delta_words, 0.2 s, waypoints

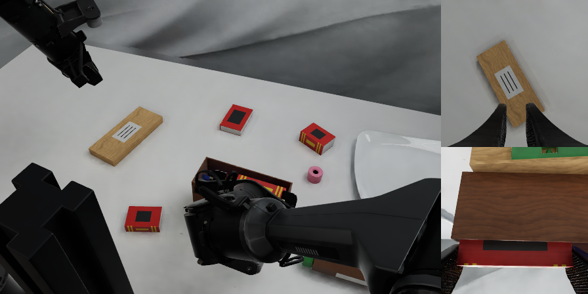R 60 495 377, 30 64 71, -92 1 38, 84. L -235 399 577, 32 89 31, 47 13 -87, 15. Camera 616, 0 72 70, 100 0 0

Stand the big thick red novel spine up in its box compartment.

R left 2 down 1 away 1 tipleft 1 close 11 L right 0 tipaway 0 close 1
